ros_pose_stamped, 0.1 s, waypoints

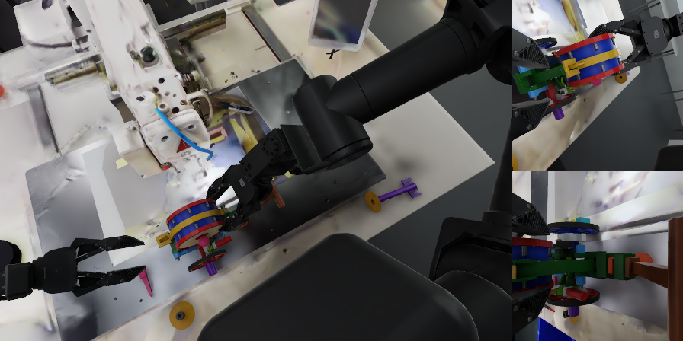R 311 16 141, 3 64 -77, -100 1 -3, 62. L 307 193 161, -20 -87 -45, -93 32 -19, 42. Camera 137 14 757, 35 -19 -92, -47 -88 0
right_pose: {position: {x: 0.3115, y: 0.0157, z: 0.1413}, orientation: {x: -0.665, y: 0.665, z: 0.230, w: 0.249}}
right_gripper: {position: 0.0620}
left_pose: {position: {x: 0.3073, y: 0.1929, z: 0.1615}, orientation: {x: 0.453, y: -0.722, z: 0.368, w: 0.372}}
left_gripper: {position: 0.0415}

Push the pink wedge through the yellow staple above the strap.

right_pose: {position: {x: 0.3116, y: 0.0157, z: 0.1415}, orientation: {x: -0.664, y: 0.664, z: 0.234, w: 0.252}}
right_gripper: {position: 0.0206}
left_pose: {position: {x: 0.3096, y: 0.2080, z: 0.1434}, orientation: {x: 0.343, y: -0.850, z: 0.290, w: 0.276}}
left_gripper: {position: 0.0460}
